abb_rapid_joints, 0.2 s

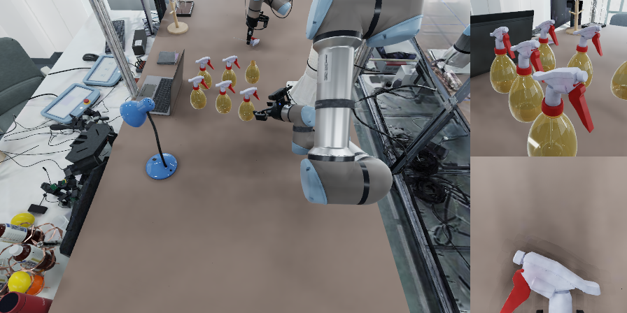R joints 34 -105 110 -53 105 -107, 343 -512 34, 13 -3 -99, 13 99 -1, 35. L joints -1 -87 -105 -177 -54 -23, 287 213 130, 59 -64 -49, -73 -68 0, 88. Camera 368 1117 1009, 3 -58 -82, -100 -3 -1
T_ROB_R: MoveAbsJ [34.5,-105.2,109.7,-53.0,105.4,-107.3], vmax, fine, tool0;
T_ROB_R: g_MoveTo 35.2;
T_ROB_L: MoveAbsJ [-1.0,-87.0,-104.8,-177.3,-53.7,-23.3], vmax, fine, tool0;
T_ROB_L: g_MoveTo 87.6;

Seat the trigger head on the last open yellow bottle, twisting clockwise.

T_ROB_R: MoveAbsJ [38.7,-103.5,113.4,-52.4,113.3,-99.1], vmax, fine, tool0;
T_ROB_R: g_MoveTo 16.0;
T_ROB_L: MoveAbsJ [-3.5,-85.7,-114.0,-165.2,-58.6,-28.0], vmax, fine, tool0;
